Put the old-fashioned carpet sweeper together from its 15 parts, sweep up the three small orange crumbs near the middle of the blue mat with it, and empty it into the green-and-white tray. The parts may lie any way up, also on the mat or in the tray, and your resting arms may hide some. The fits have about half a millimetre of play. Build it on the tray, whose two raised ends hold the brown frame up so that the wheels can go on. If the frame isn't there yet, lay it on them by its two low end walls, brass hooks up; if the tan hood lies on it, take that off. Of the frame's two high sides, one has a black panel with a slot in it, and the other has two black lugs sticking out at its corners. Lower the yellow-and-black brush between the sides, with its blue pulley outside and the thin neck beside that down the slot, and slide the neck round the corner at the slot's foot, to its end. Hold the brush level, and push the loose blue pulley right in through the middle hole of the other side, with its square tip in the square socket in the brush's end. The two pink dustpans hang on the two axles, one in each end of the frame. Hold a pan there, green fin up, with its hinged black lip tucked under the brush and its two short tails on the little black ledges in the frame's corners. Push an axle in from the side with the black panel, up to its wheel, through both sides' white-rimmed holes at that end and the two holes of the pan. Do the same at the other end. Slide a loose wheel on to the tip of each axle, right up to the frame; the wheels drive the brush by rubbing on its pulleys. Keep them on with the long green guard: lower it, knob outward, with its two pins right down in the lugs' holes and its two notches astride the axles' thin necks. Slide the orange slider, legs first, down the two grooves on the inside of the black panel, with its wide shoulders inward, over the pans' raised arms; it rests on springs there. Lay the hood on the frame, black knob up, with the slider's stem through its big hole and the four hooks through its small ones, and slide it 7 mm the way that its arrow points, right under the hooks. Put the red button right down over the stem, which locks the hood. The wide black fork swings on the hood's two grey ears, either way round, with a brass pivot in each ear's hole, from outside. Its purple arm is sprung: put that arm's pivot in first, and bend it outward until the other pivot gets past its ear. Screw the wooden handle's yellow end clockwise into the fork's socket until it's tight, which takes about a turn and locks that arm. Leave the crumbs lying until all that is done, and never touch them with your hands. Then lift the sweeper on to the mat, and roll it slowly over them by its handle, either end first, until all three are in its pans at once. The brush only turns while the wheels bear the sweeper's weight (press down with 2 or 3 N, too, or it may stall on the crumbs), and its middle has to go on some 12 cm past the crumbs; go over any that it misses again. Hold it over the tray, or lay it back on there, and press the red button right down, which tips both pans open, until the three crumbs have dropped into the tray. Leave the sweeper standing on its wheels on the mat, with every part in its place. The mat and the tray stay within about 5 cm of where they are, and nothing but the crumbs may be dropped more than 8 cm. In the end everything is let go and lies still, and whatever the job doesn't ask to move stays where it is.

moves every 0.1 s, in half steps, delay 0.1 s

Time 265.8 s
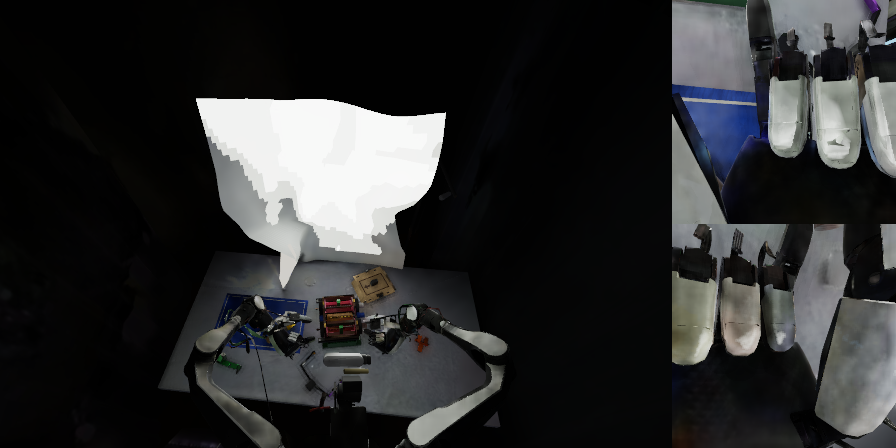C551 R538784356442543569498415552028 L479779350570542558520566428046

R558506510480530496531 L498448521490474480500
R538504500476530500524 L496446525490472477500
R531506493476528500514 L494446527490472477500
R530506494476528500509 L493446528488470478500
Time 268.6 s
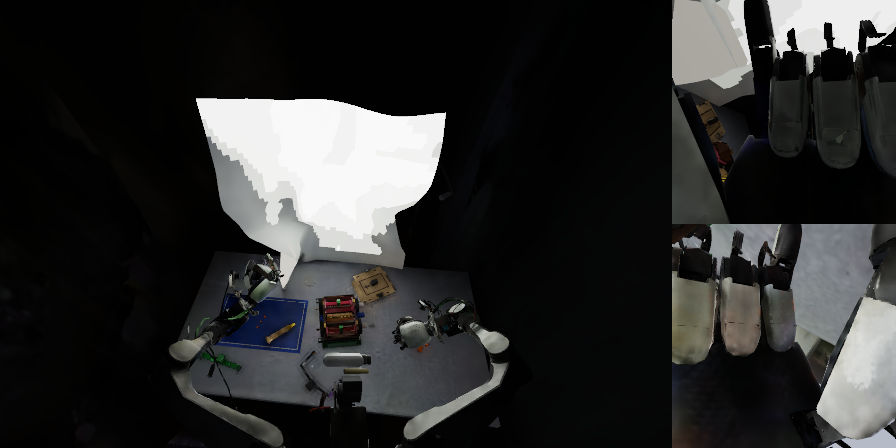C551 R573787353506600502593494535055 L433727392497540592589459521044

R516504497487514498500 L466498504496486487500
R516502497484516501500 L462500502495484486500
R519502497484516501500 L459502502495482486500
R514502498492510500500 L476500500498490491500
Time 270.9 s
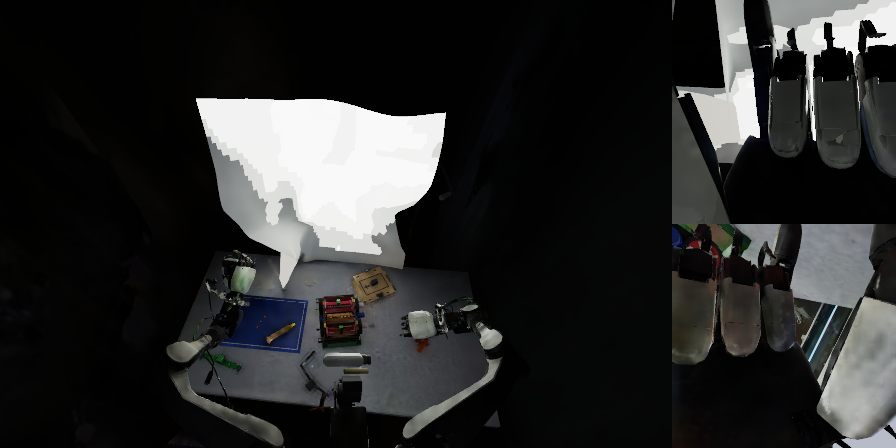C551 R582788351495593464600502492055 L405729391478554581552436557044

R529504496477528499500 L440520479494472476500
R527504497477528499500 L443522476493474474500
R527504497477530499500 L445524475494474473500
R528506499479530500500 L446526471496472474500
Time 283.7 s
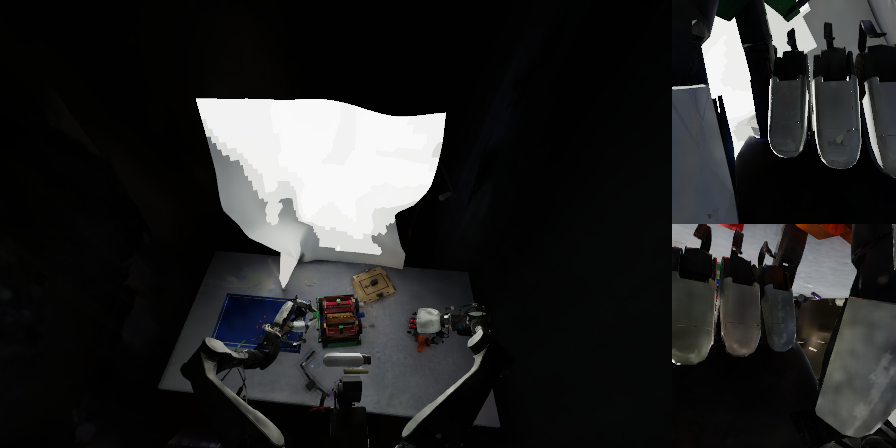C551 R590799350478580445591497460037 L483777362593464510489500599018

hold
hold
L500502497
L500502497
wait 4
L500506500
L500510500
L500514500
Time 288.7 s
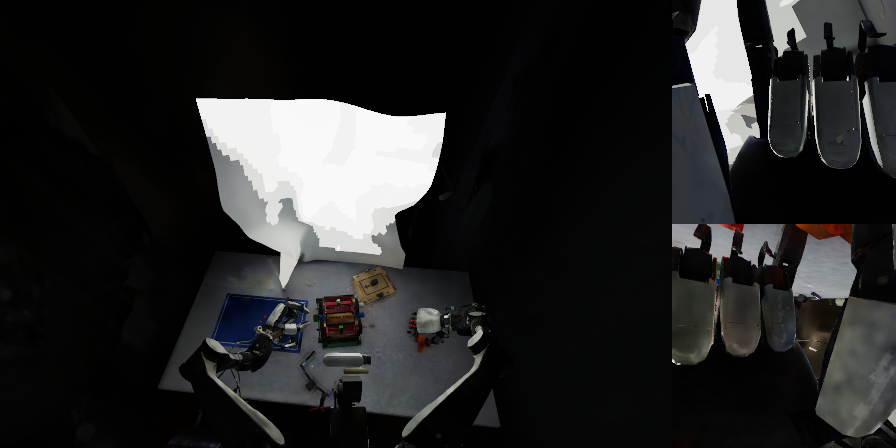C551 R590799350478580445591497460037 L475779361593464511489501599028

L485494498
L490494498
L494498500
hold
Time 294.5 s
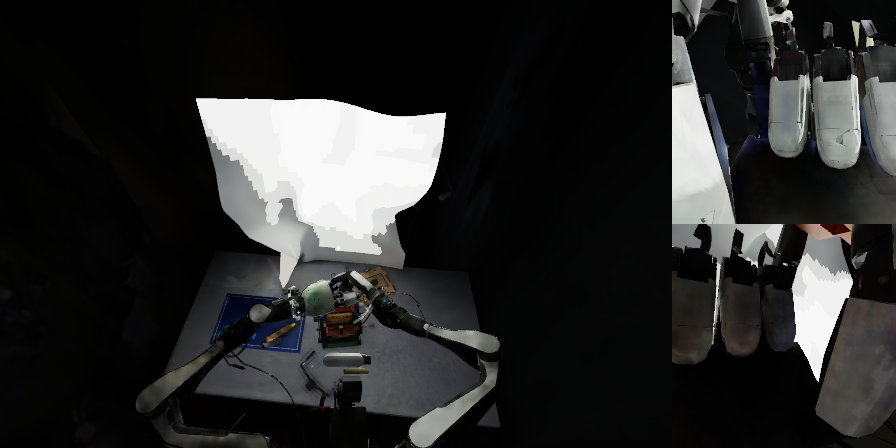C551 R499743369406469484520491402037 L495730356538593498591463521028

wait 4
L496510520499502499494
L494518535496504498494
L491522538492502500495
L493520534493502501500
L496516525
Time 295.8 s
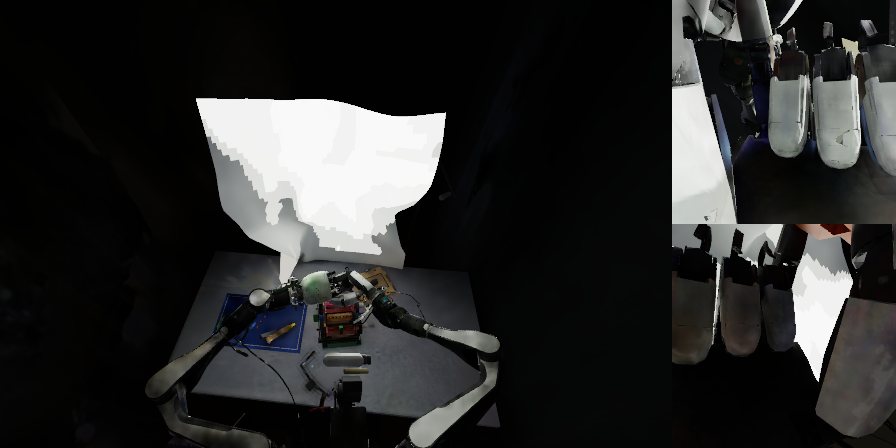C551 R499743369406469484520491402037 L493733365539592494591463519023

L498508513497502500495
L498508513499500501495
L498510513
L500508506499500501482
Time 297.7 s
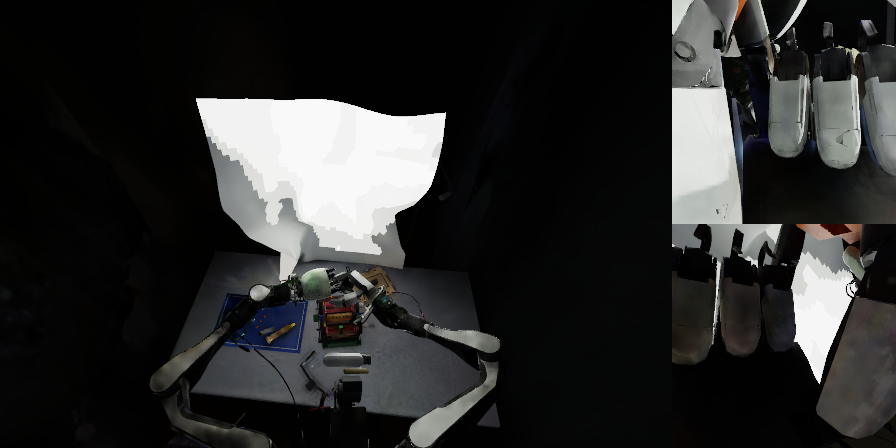C551 R499743369406468484520491402045 L493734368539592493591463520004

R500500500500500500505
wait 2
R520490507
R536484510
R545480516
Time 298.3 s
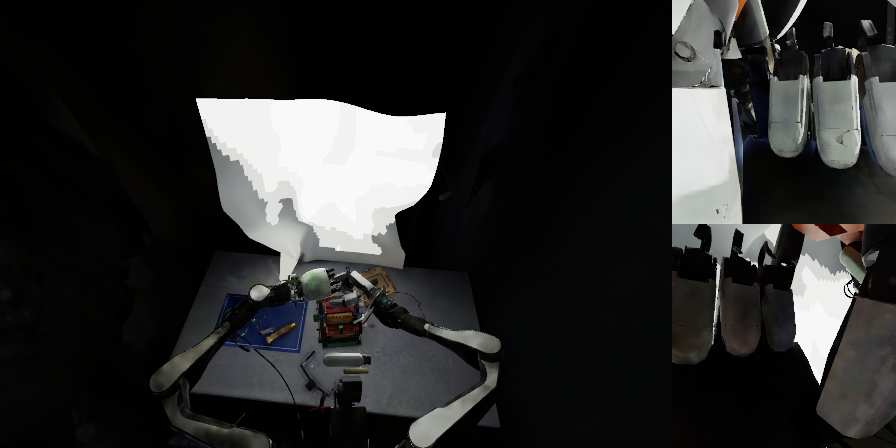C551 R501742369407468483522490403047 L493734368539592493591463520004

R537486517
R529488514
R525488510
R521488508
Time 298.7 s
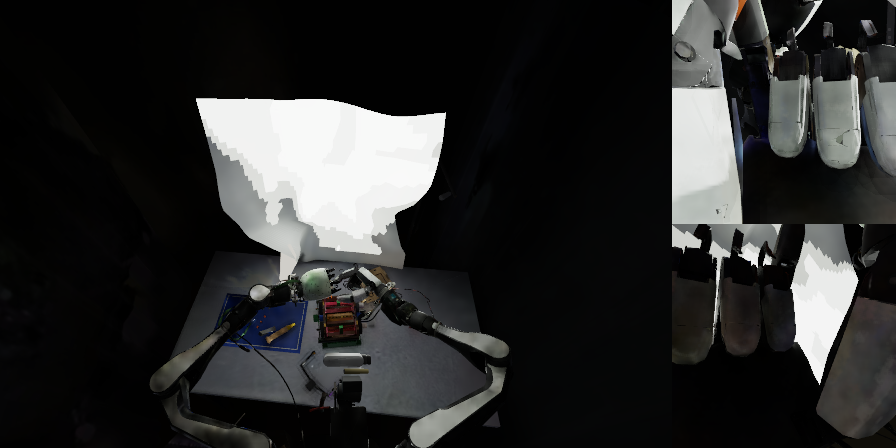C551 R506739371407468484520490403047 L493734368539592493591463520004

R520490507
R520492507
R517492506
R518492508
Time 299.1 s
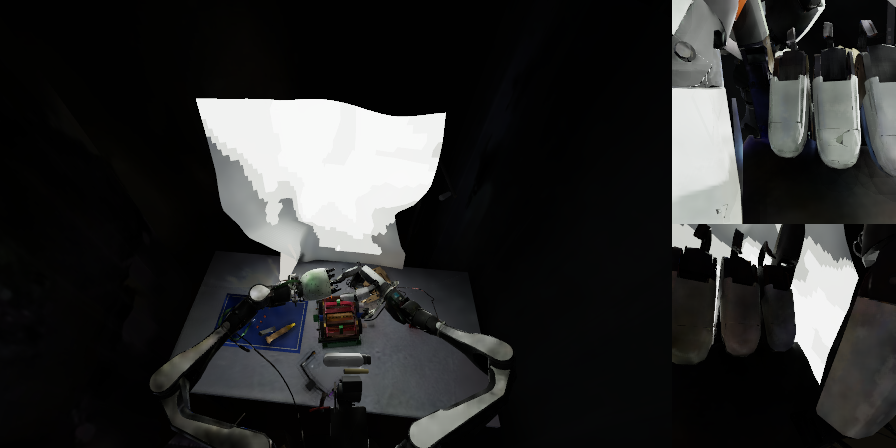C551 R509738371407468484520490403047 L493734368539592493591463520003

R515492508
R511494506
R506496503
hold
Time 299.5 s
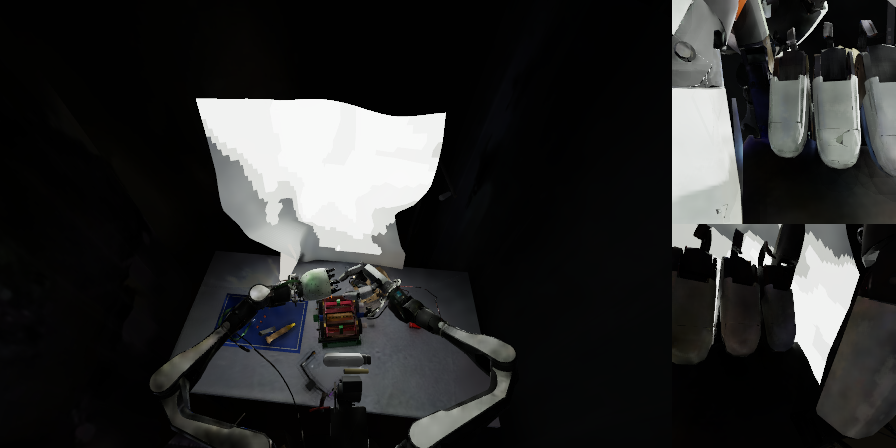C551 R511737372406469484520490402047 L493734368539592493591463520003

hold
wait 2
R524516494504496486489
R547534487506492473489
R544526495504498480493
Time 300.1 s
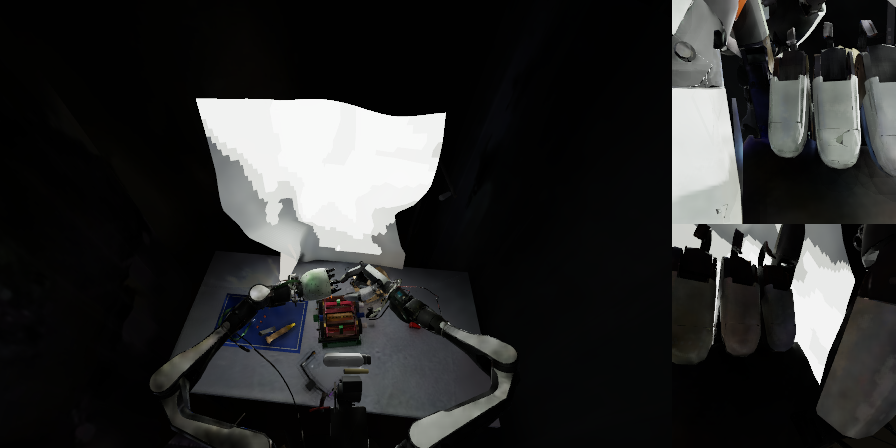C551 R513739371405474480523491403045 L493734368539592493591463520003

R544530498501498480500
R546542488500492473500
R553556487499492466500
R556556490499494466500
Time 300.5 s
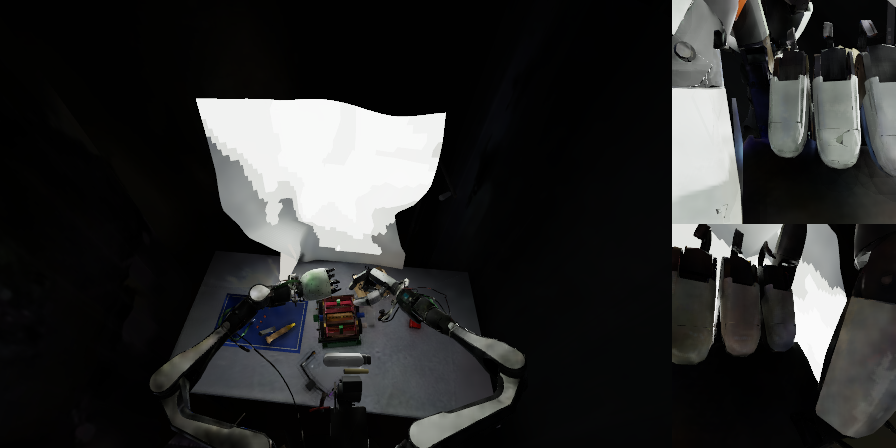C551 R521746368404491474527489404041 L493734368539592493591463520003

R538534498500498479500
R535530500499500482500 L524518497502502511500
R541540495498498477500 L547538492503504521500
R537536496500500479500 L553532490505506520500
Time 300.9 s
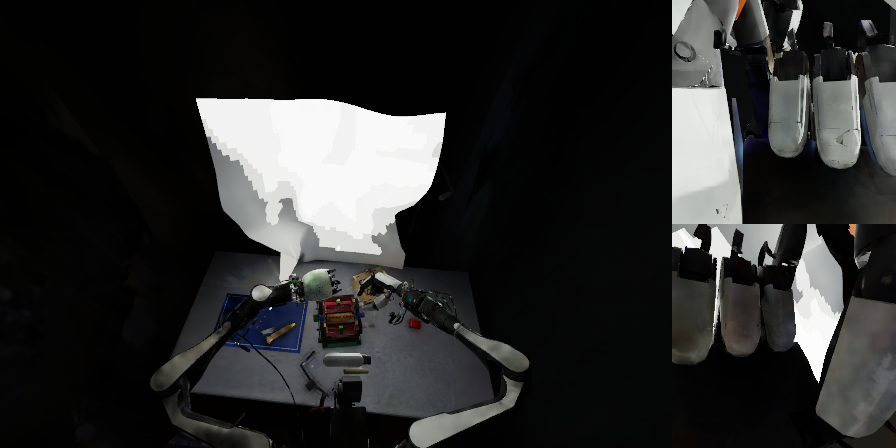C551 R529753367404507471527484405041 L494737369534594494592467520003

R545536502500502476500 L561532487505508520500
R551540502500500473500 L563538492506508524500
R541532503502500479500 L553530495506506519500
R545532508502502479500 L558532493506508519500
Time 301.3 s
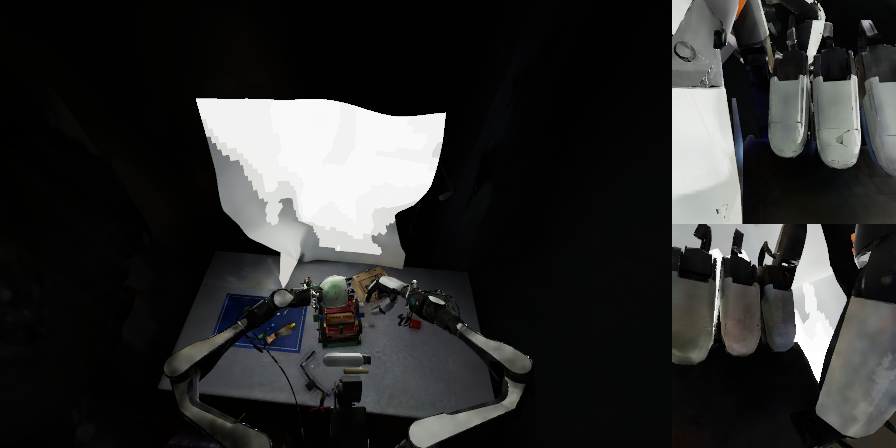C551 R537761366407523471525480405041 L503744367519598495597482516003

R552538507503502473500 L563540495506506524500
R542530508502504479500 L550532498506506519500
R545526511505504479500 L561528493508510517500
R550530511507500475500 L563538492505506523500
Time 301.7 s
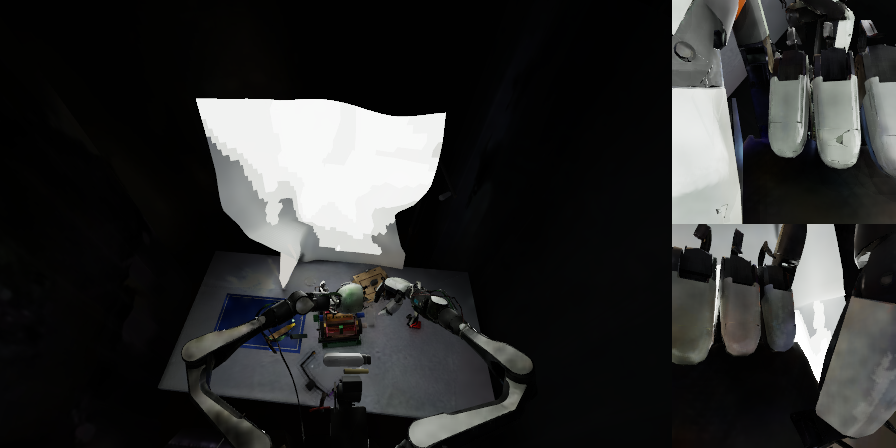C551 R546767368412539473521480404041 L513752365504600496599496513003

R543524509505502479500 L551532497508506520500
R549524512505502476500 L543526494505508512500
R559528514508502471500 L529526496503506506500
R566530516510502467500 L513520502
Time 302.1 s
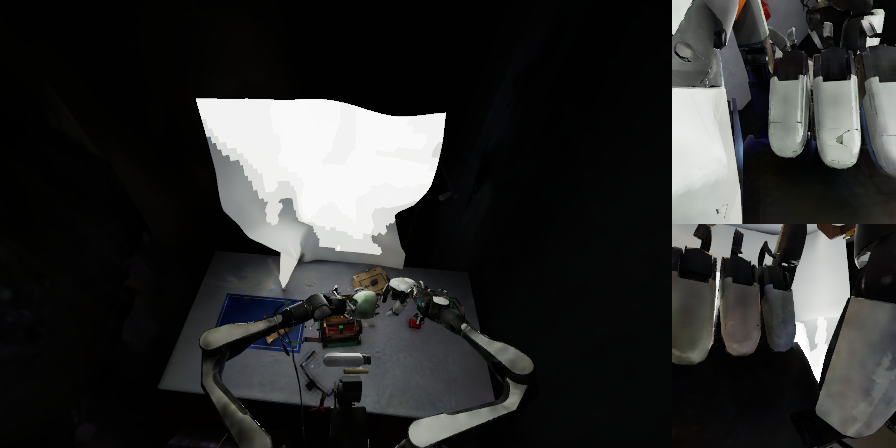C551 R555772371421556475518482403041 L521758364494600499599506509003

R566528516509502468500 L504508502
R559528511509498468500
R555528510509498468500 L503498503
R548526505507496469500 L503498503
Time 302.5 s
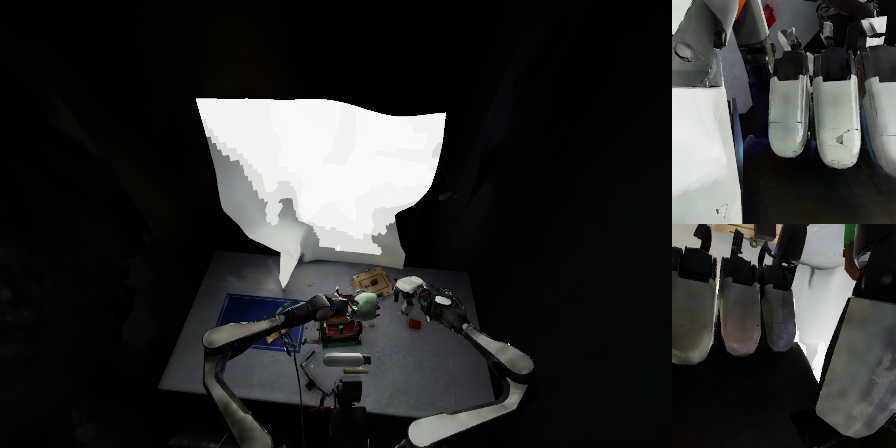C551 R566777373434572478515485402041 L521759364493600499599507510003

R547526504507496469500
R544524501506494468500
R543522499506492468500
R538520500506490468500
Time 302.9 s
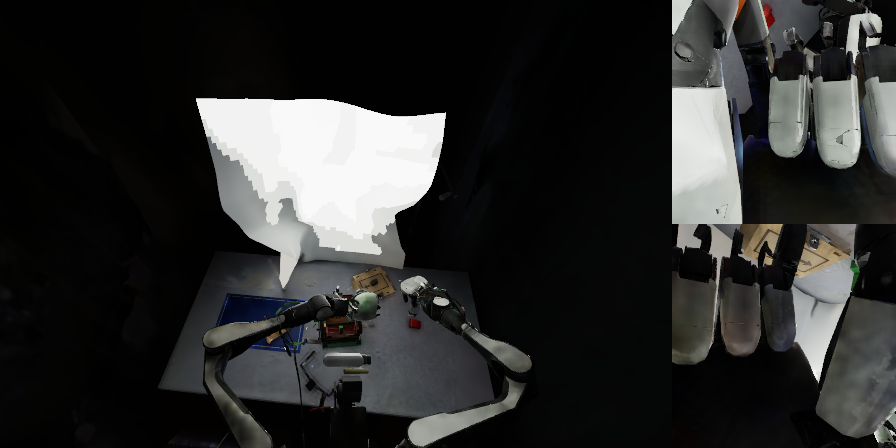C551 R578781375456588480516486402041 L521759365494600499599507510003

R531520499504490469500
R523518501504488469500
R518514502504488469500
R507510510508486473500
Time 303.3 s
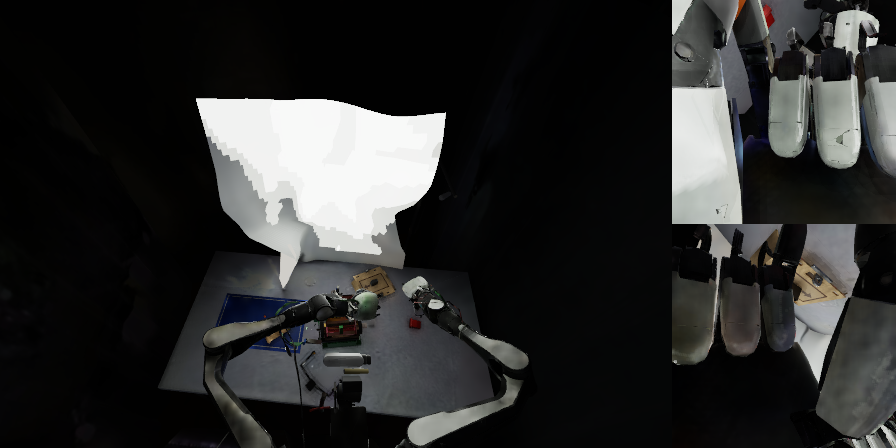C551 R585783376479596482520486403041 L521759365494600499599507510003

R498508515513484475500
R481504520515482478500
R466502522516482482500
R470504514509488492500
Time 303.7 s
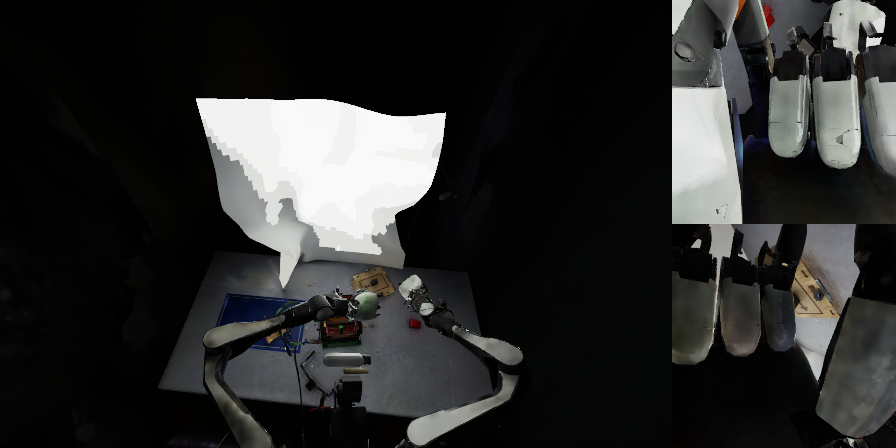C551 R584783380495599490528492404041 L521759365494600499599507510003

R470508506504490496500
R471504507506490497500
R474502507506492497500
R477504505503494500500
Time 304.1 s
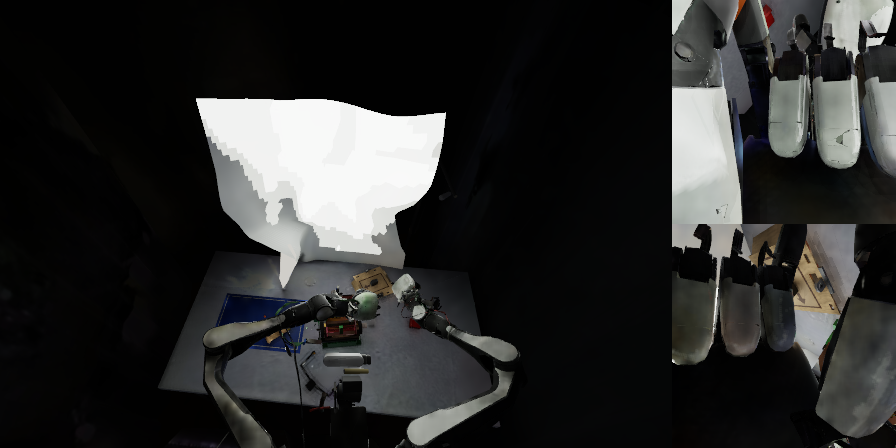C551 R579783383499600496534497406041 L521759365494600499599507510003

R477504502503494500500
R481504503503494500500
R481504503503494500500
R483504502501494499500
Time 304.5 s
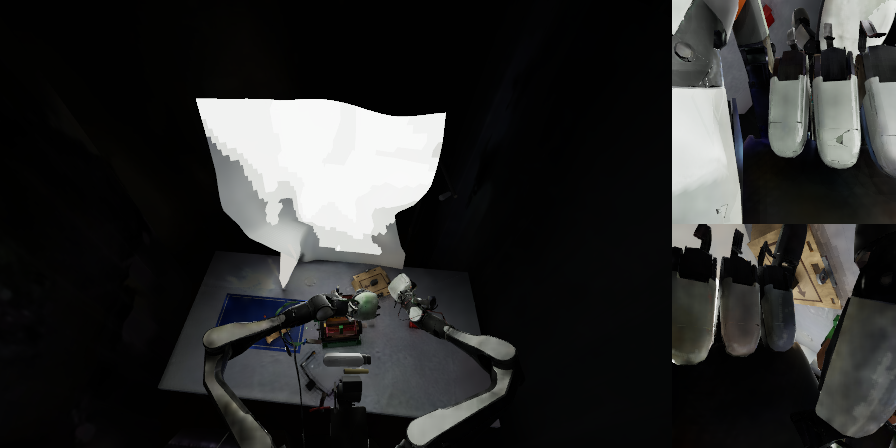C551 R575783384499600499538499407040 L521759365494600499599506510003

R486504502501496499500
R490504501
R494504500
hold
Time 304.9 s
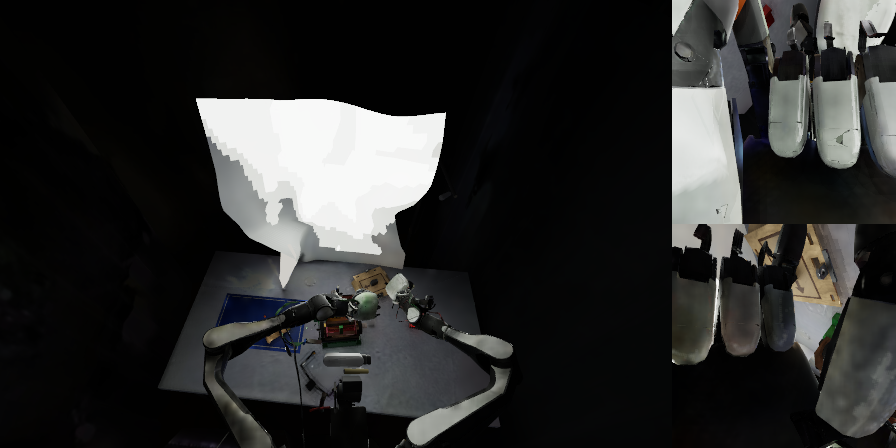C551 R574783385500600500539500408040 L521759365494600499599506510003

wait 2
L497506500503496497500
L494512500505494493500
L494516497505494493500
L492516497502494496500
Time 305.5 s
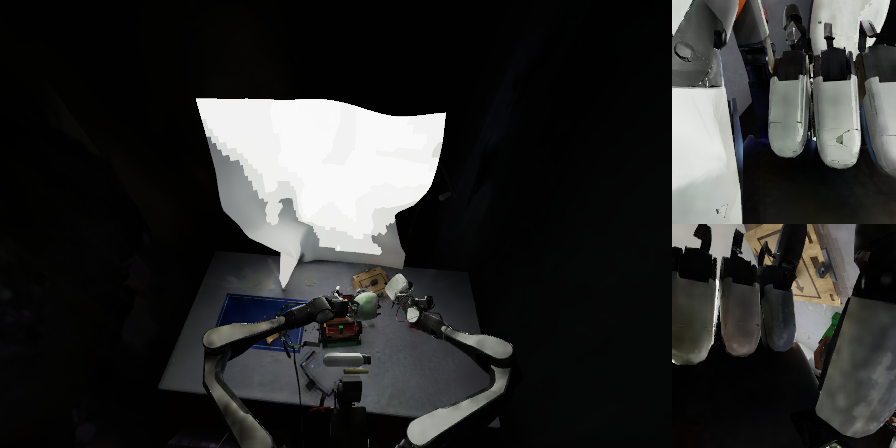C551 R573783385500600500540500408040 L522760365497600502599503513003

L494514500
L500514500
L499512499
L499508499
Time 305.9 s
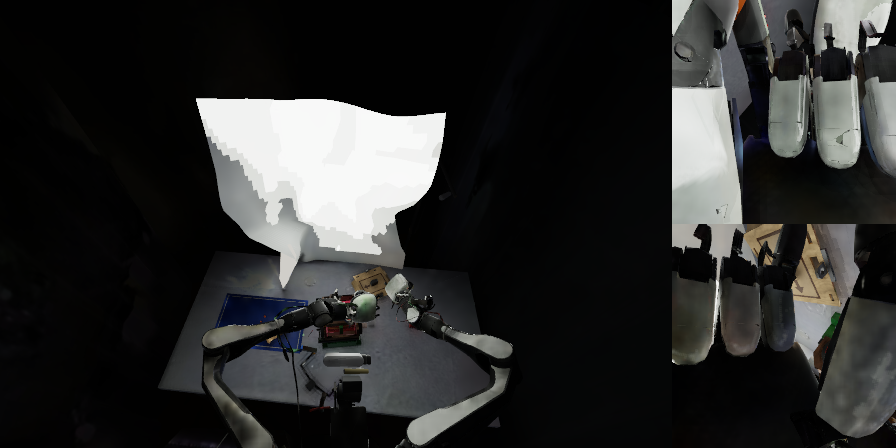C551 R573783384500600499540500408040 L521762365498600502599502514003

hold
hold
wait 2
L500506500
L500508500
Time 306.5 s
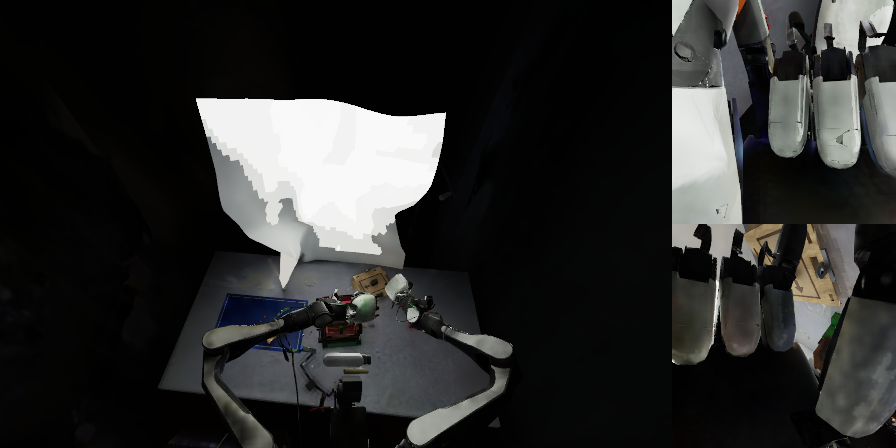C551 R573783384500600499540500408040 L521763365498600502599502515003

L499512499
L500512497
L501512499
L501512499
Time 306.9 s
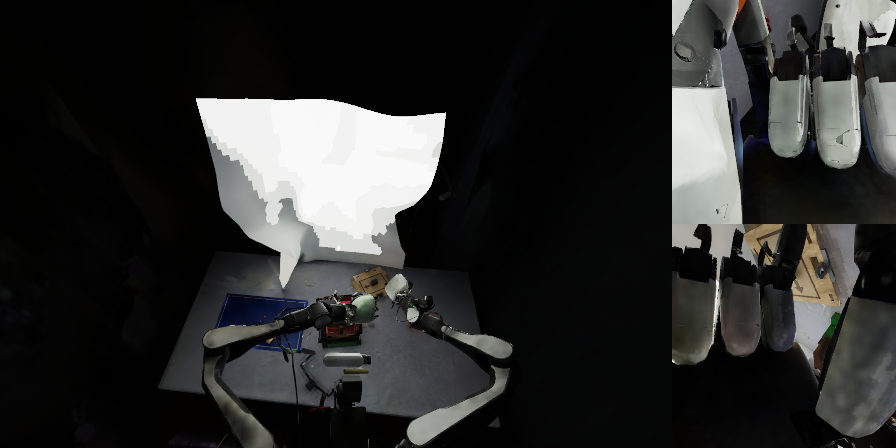C551 R573783384500600499540500408040 L520765365498600502599502515003

L500508500
hold
hold
hold
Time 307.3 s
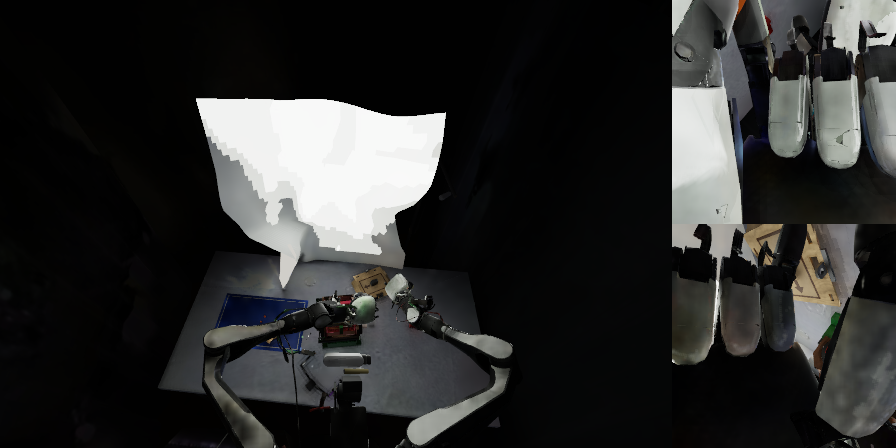C551 R573783384500600499540500408040 L521766365498600502599502515003

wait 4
L500506500
L500514500
L500512500
L501512499
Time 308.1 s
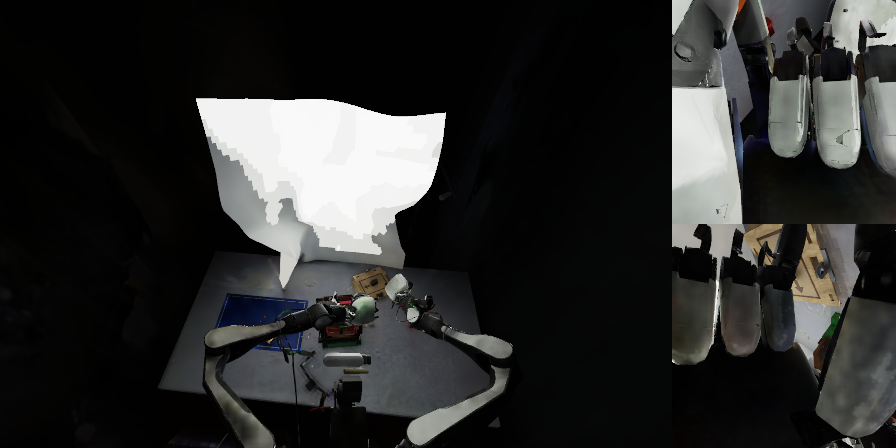C551 R573783384500600499540500408040 L521767365498600502599502515003

L500512500
L500512500
L500514500499500499500
L500516500
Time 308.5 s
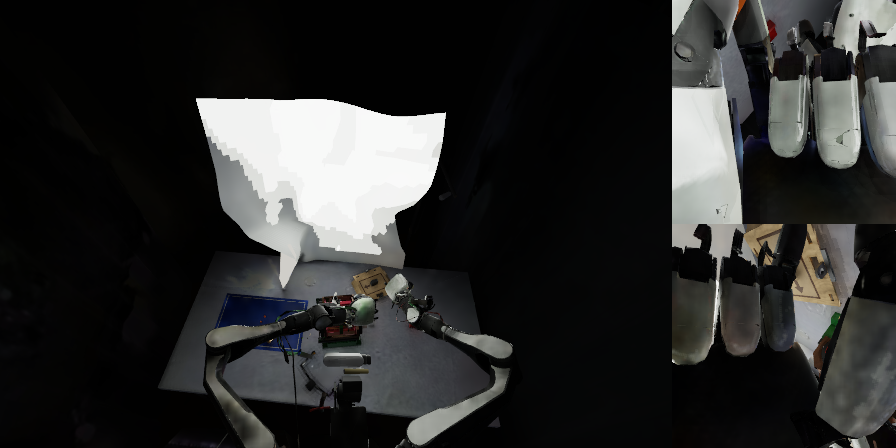C551 R573783384500600499540500408040 L521769365498600502599502514003

L501516499
L500512497
L500506497
L500504497
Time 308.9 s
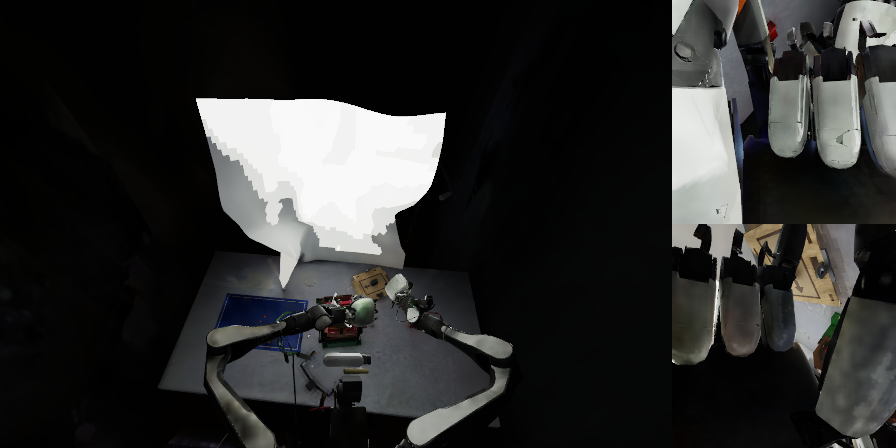C551 R573783384500600499540500408040 L521771365499600502599501515003

L501504499
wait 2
L501502499499500501519
L500500500499500501519
L500500500500500500513
L500498500499500499508
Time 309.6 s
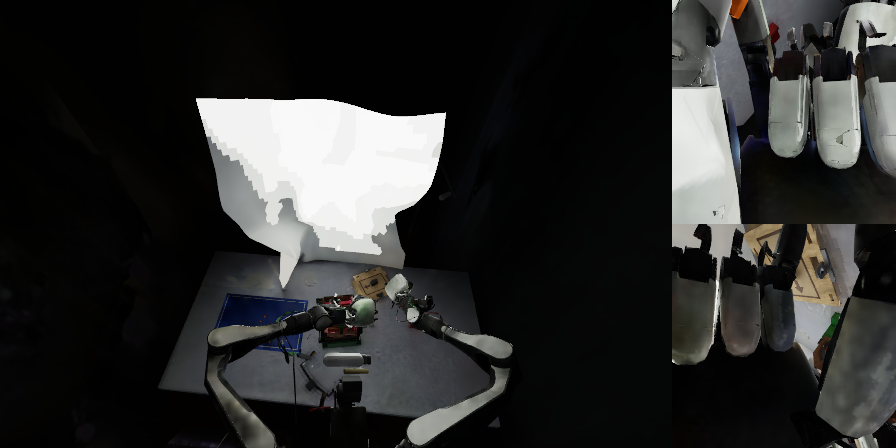C551 R573783384500600499540500408040 L521771365498600502599502514011

L499498501500500500506
L499498501500498500505
hold
hold
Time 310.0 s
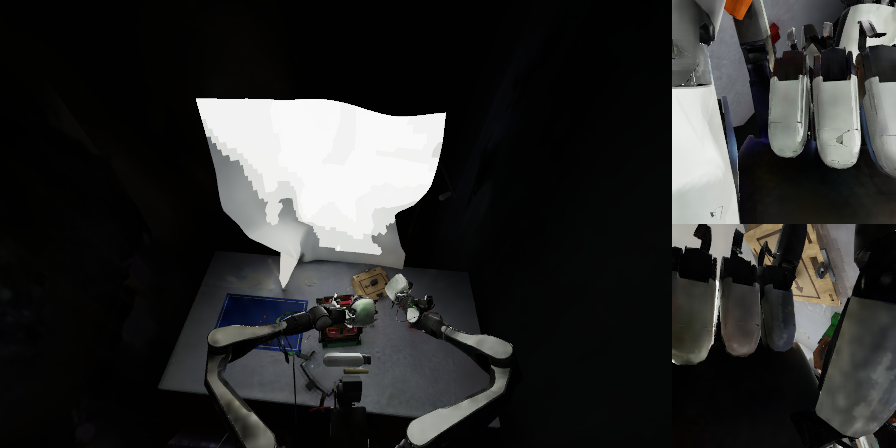C551 R573783384500600499540500408040 L521772365498600501599502515013

hold
hold
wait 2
L501474499
L500450497
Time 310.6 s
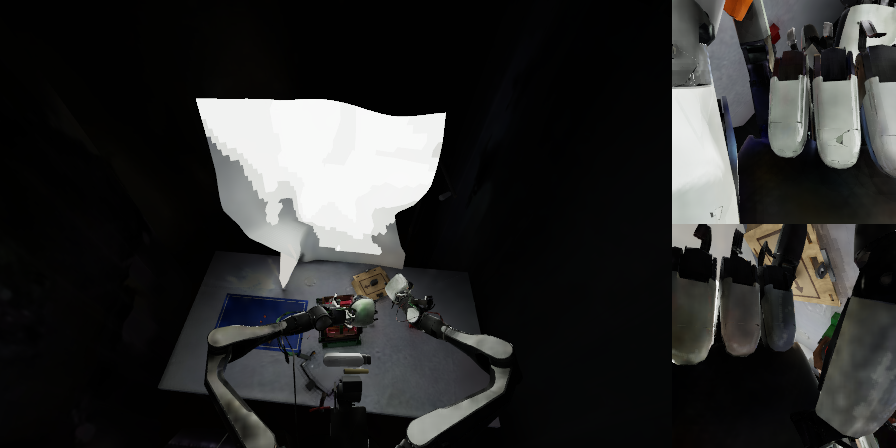C551 R573783384500600499540500408040 L521771364497600500599503515013

L501434501
L500432506
L498458504
L500480503
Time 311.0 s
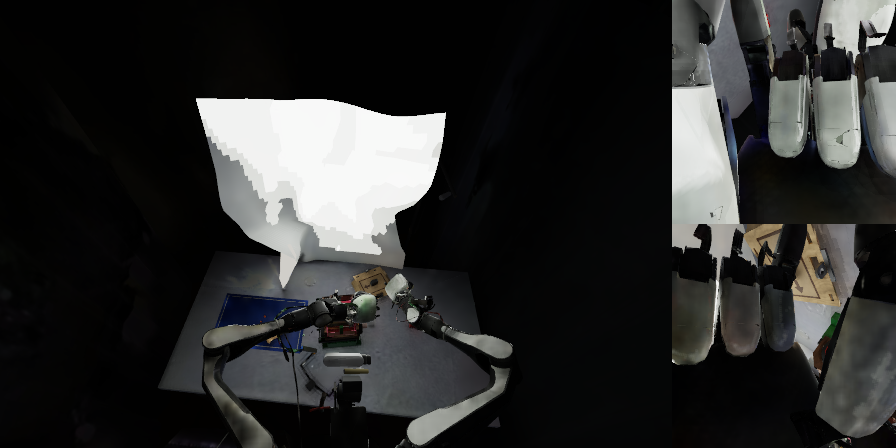C551 R573783384500600499540500408040 L521761365498600501599502515013

L499496501
hold
hold
hold
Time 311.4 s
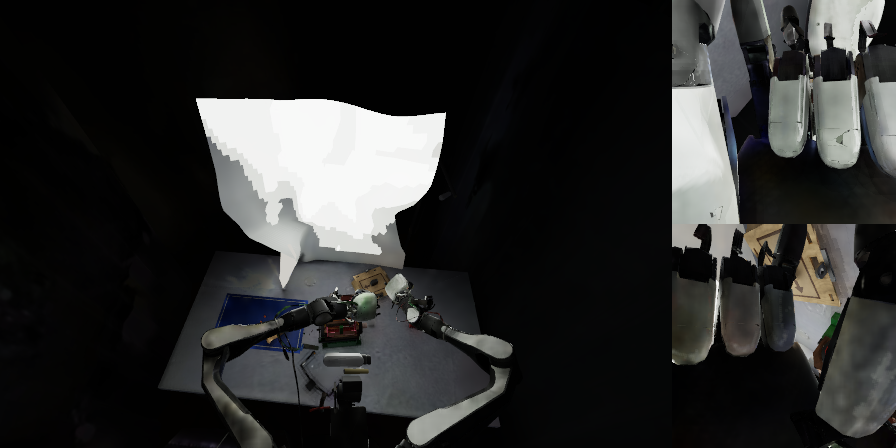C551 R573783384500600499540500408040 L521759365498600502599501515013

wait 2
R478498520 L480500483494510503515
R456496540 L458500468486520505515
R448496544 L451502466483516505513
R443498547 L445502475484514503509
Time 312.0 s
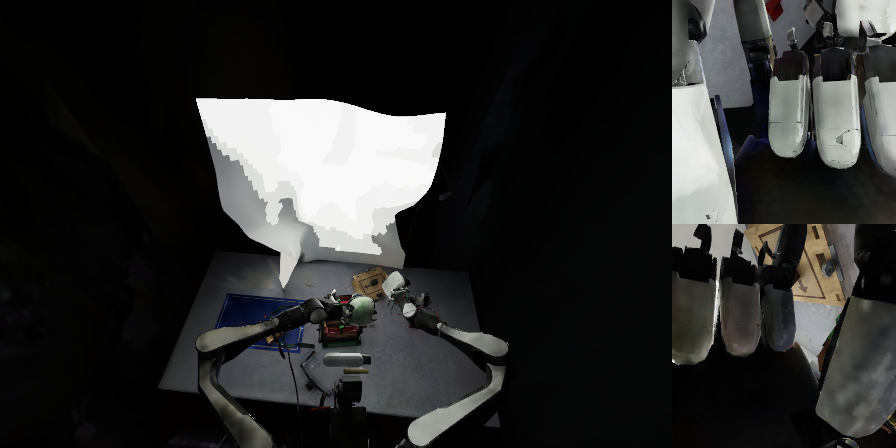C551 R569783388501600499539499408040 L517760360495600497600505505020

R442500550 L440506473484518506506
R451496544 L449508473484516506505
R446496544 L446514476485516508505
R443498547 L442518469484520506500
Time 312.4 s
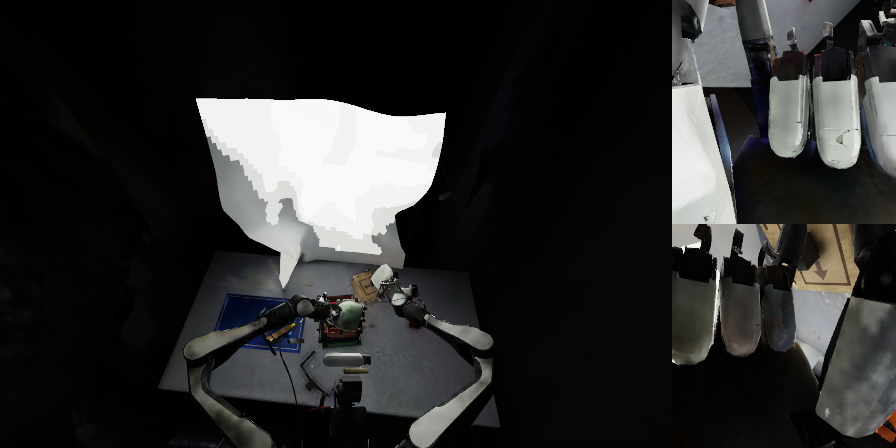C551 R560784396500600499540499408040 L508762354490599489599509491024

R451496544 L449518471484516506500
R446498544 L448520472484514506500
R443500547 L445526469485520508500
R448498544 L450524469485518508500
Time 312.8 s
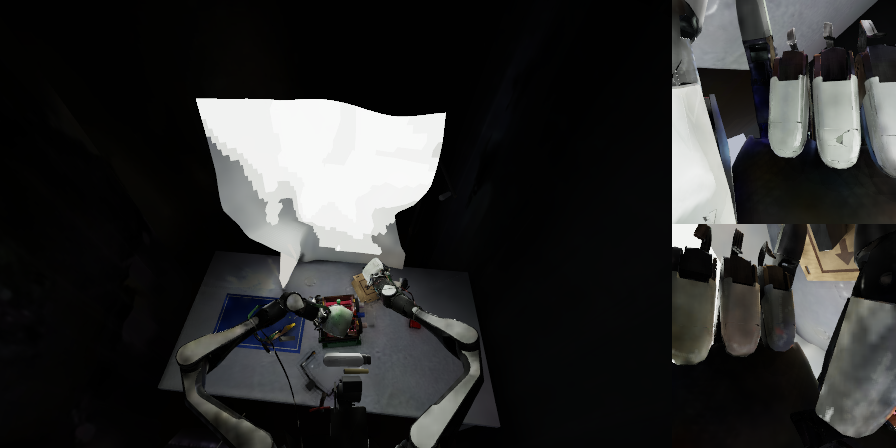C551 R551784404501600499540499408040 L500764349485597482597510477024

R468496527 L446528471485518508500
R488498511 L446530468484520506500
L450530469484516506500
R506498503 L450534469485518508500
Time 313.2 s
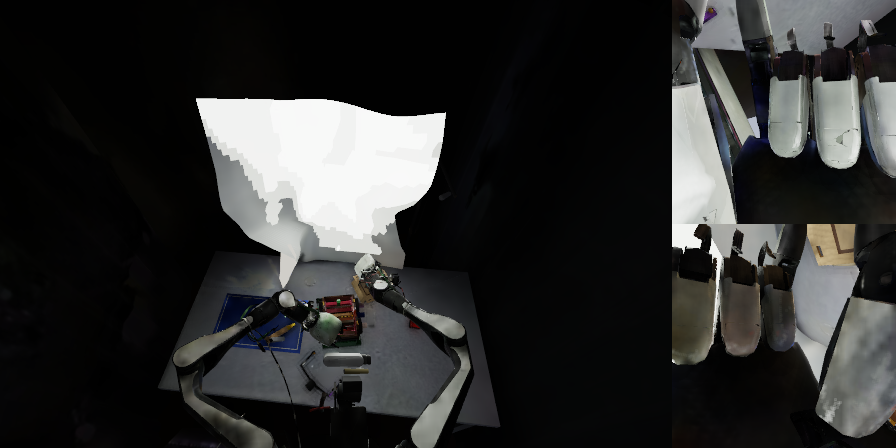C551 R544784408500600499541499409040 L489770341477594474591512460024

R504498502 L449538468483522508500
L453534469484518509500
L455538471485516508500
L458540468487520506500
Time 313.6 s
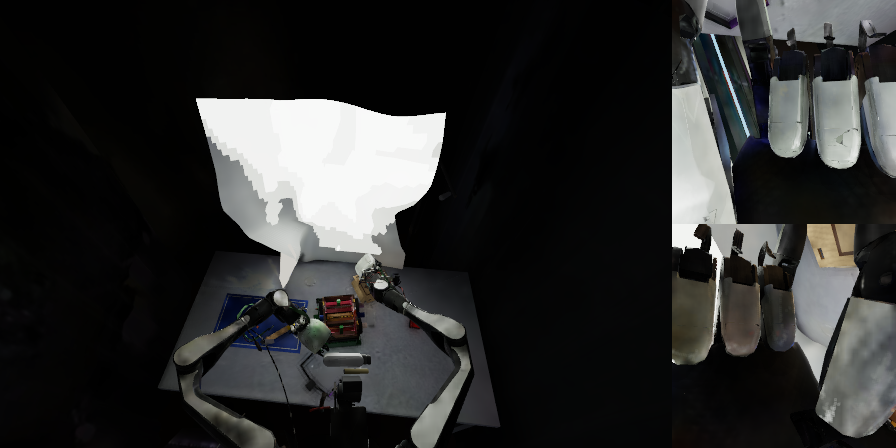C551 R545784408500600499541499409040 L481775337470591470586512450024

L454542464484520506500
L459538473487516506500
L468534480490510507500
L478528485491508505500
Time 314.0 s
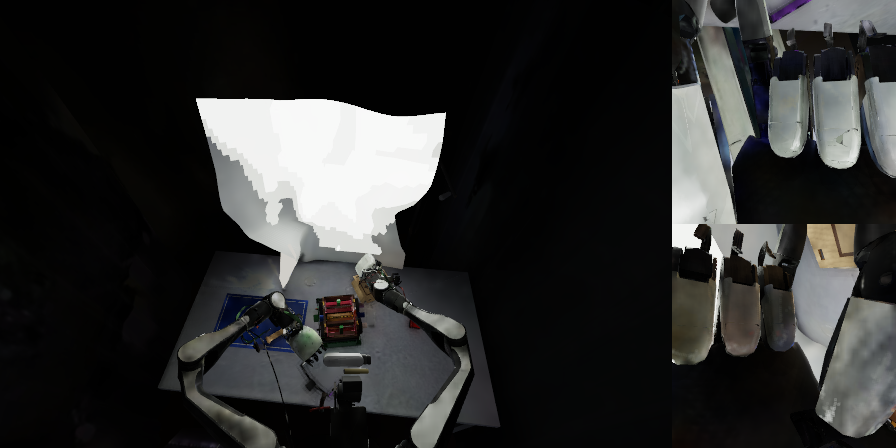C551 R545784408500600499541499409040 L473782331463587467578510439024

L484522488494508503500
L485518489494506503500
L488514492496504504500
L490514492497504503500
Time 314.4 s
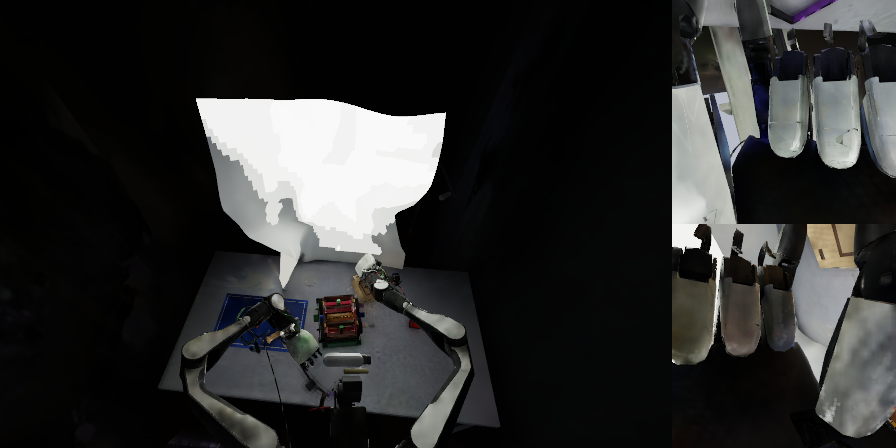C551 R545784408500600499541499409040 L470785329460585465575509435024

L493512493497506500500
L490514492496506501500
L490512492
L494508497
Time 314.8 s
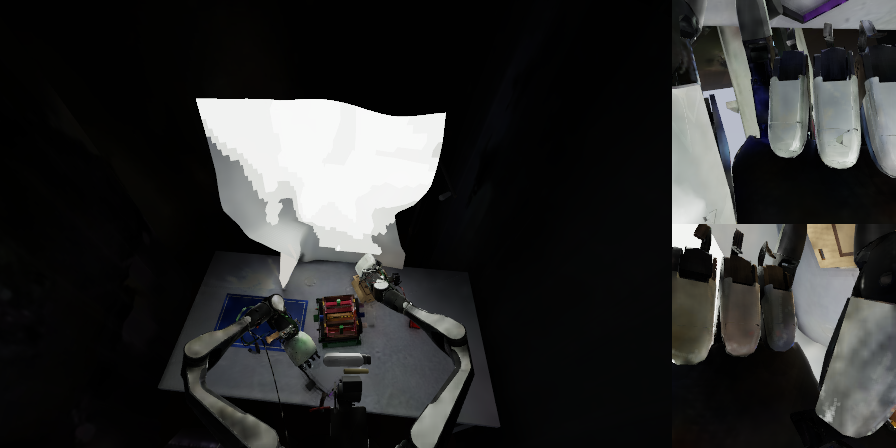C551 R545784408500600499541499409040 L468788327458584465573508432024

L499504499
hold
hold
R500518500500500500493
R500532500500500500493
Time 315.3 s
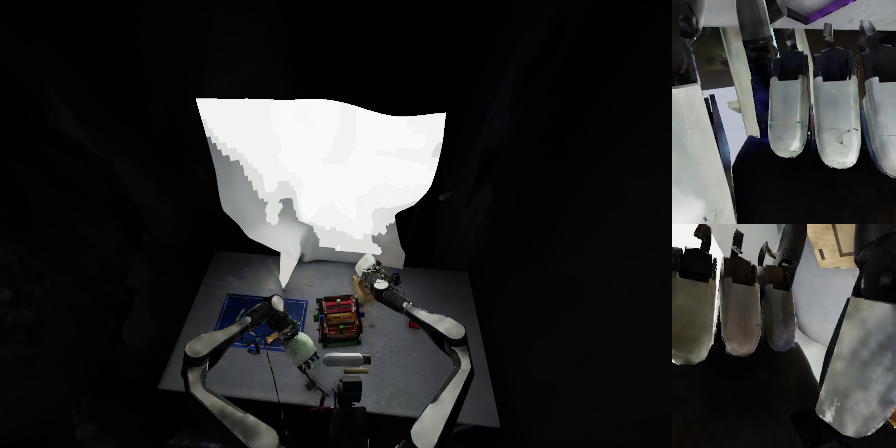C551 R545783408499600500540500408039 L468788327458584465573508432024

R503540497499500499495
R499538493
R496530496
R497524497
